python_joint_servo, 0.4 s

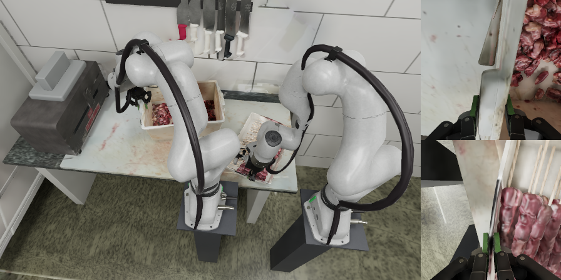R joints 30 37 15 -141 -125 176 88, 166 55 54, 0 14 -99, 98 -17 -2, 10. L joints 38 39 4 -103 -4 136 26, 477 670 159, -6 -7 -100, 34 -94 4, 37. Camera -441 196 1189, 58 6 -81, 11 -99 1
right.servo_j([0.518, 0.648, 0.256, -2.453, -2.187, 3.078, 1.540])
right.gripper.move(0.010)
left.servo_j([0.657, 0.679, 0.067, -1.791, -0.078, 2.379, 0.455])
left.gripper.move(0.037)

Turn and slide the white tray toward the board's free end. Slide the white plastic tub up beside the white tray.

right.servo_j([0.446, 0.607, 0.265, -2.515, -2.322, 3.048, 1.551])
right.gripper.move(0.000)
left.servo_j([0.697, 0.649, 0.102, -1.906, -0.068, 2.469, 0.458])
left.gripper.move(0.000)
